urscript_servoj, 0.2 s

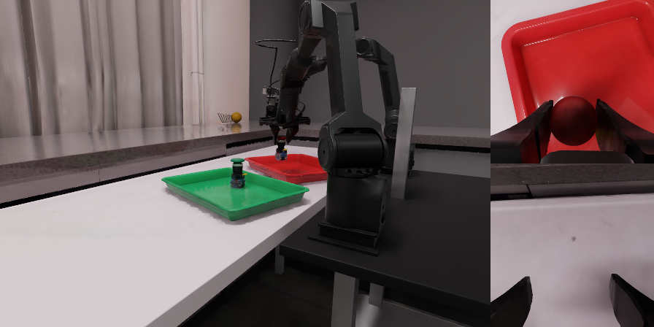R joints -5 107 -82 -1 37 1, 477 -323 154, 54 -4 -84, -6 -100 1, 65. L joints -51 113 -82 -1 31 1, 314 -88 113, 33 -40 -86, -77 -64 0, 37. Camera -120 795 224, 53 -82 -19, -84 -55 1
servoj([-0.0906, 1.8621, -1.4280, -0.0190, 0.6453, 0.0197]) # right
rq_move(89) # right
servoj([-0.8980, 1.9689, -1.4333, -0.0218, 0.5433, 0.0092]) # left
rq_move(160) # left

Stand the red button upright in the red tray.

servoj([-0.9214, 2.0145, -1.3739, -0.0083, 0.4345, 0.0010]) # left
rq_move(255) # left
